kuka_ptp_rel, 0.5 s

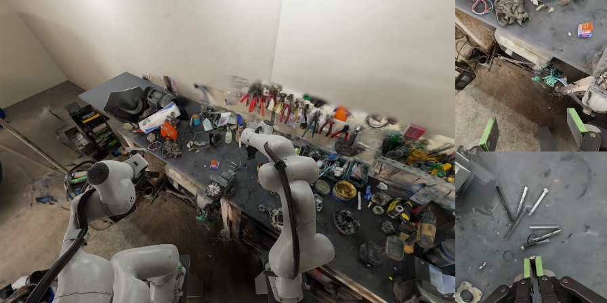R joints 14 34 -9 -98 29 128 -104, 661 -185 95, -2 29 -96, 100 4 -1, 9. L joints 5 -62 5 -160 0 127 10, 356 357 399, 50 0 -86, -1 -100 -1, 88. Camera -125 -31 1152, 63 -1 -78, -4 -100 -2

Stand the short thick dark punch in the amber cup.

R: PTP_REL {A1 -8.03, A2 -5.19, A3 3.76, A4 -10.61, A5 19.38, A6 6.15, A7 -5.69}
R: GRIP(0.0)
